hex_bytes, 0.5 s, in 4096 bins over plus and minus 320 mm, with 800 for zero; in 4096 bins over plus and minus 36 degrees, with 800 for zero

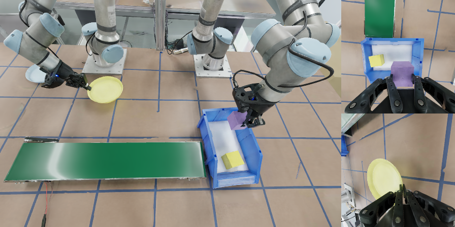R -405 624 503, 48 88 1, -88 48 -1, 5. L 313 493 270, 0 100 1, -12 -1 99, 51. Camera 702, 5 86 50, 100 -6 0

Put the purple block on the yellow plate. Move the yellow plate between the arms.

8E65439C1800800800FFF843826801800800800E34
